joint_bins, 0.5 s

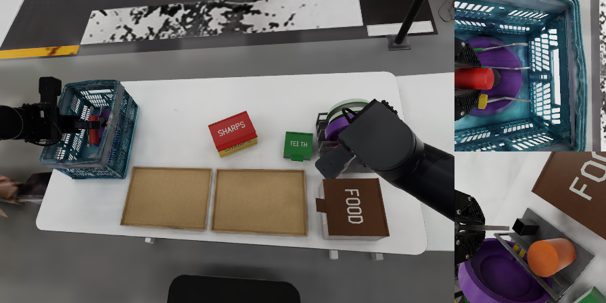R joints -70 -71 96 -103 43 16 67, 468 -474 171, 30 -43 -85, 83 56 1, 7. L joints -76 48 -100 -58 100 34 8, 601 399 98, 47 -3 -88, -6 -100 0, 27. Camera 143 -205 858, 41 16 -90, 4 -99 -16

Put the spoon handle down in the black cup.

131 131 129 133 128 129 124 0 129 125 127 133 127 128 123 105
